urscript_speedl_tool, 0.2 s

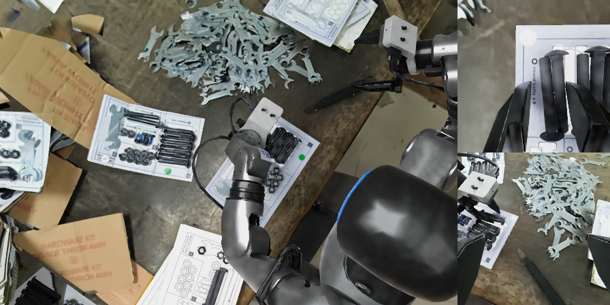R 234 755 312, -81 57 12, 19 6 98, 82. L 70 951 230, 28 87 41, 83 0 -56, 29. Camera 968, 0 98 19, 100 0 0

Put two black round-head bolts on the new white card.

speedl(in_tool([0.000, 0.000, 0.000, 0.00, 0.00, 0.00]), a=5) # right
rq_move(0) # right
speedl(in_tool([-0.003, -0.001, -0.004, 0.00, -0.01, -0.02]), a=5) # left
rq_move(255) # left
